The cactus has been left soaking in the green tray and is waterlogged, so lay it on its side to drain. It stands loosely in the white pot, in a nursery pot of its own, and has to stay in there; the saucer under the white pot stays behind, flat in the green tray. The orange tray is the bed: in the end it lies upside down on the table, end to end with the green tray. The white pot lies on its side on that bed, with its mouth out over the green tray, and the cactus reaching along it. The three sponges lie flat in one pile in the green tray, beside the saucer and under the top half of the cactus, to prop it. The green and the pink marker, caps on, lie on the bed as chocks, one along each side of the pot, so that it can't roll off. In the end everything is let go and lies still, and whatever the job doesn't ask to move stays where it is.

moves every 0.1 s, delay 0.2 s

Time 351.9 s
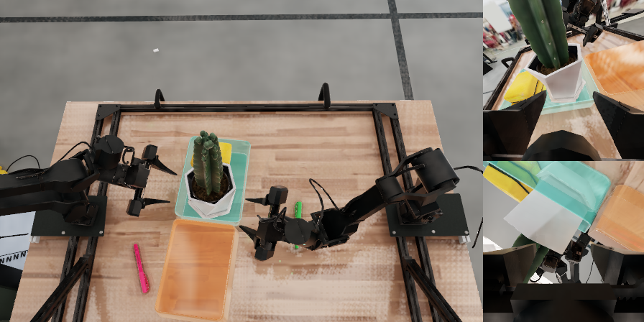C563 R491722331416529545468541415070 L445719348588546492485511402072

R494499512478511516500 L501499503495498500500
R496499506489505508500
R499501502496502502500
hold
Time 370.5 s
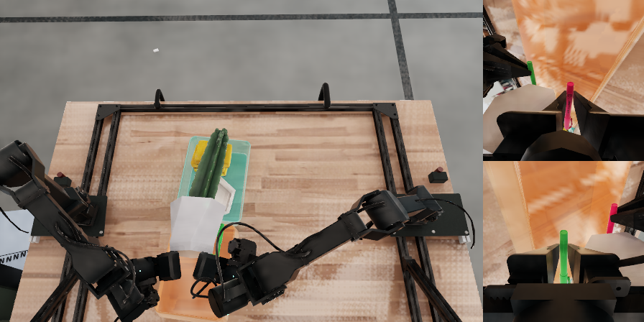C563 R472730296445576534421439509010 L449730297558577527420560500010

R498499499500499500514 L503499500500499499514
R500498499500499500512 L500498500500500500513
R500499500500500500510 L499497500500500500511
hold
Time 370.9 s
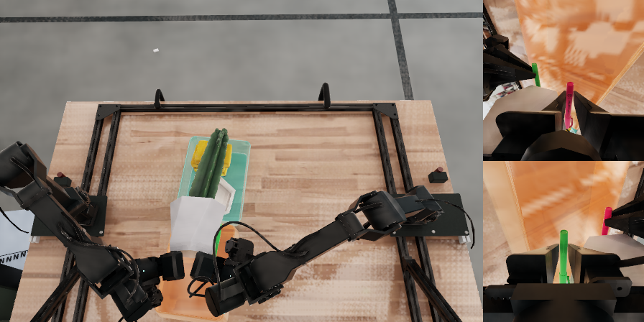C563 R471730296445577534421440509020 L451729297559576528421562500019

hold
hold
hold
hold
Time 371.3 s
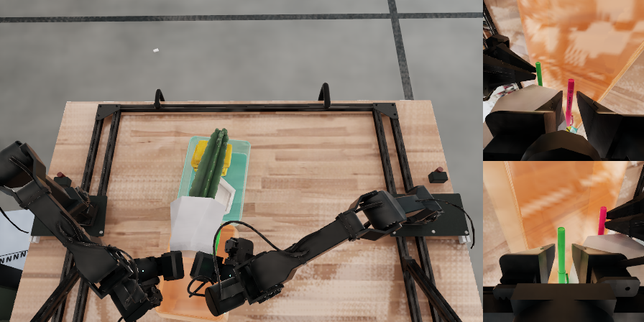C563 R471729296445576534421440509021 L451729297559576528421561500021

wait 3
R506491497 L493491498
R513481493 L486482495
R529476494500500499540 L472473498499499499540
R540474497500500499540 L462471503498498499540
R547474498500500500540 L465472509491489494540
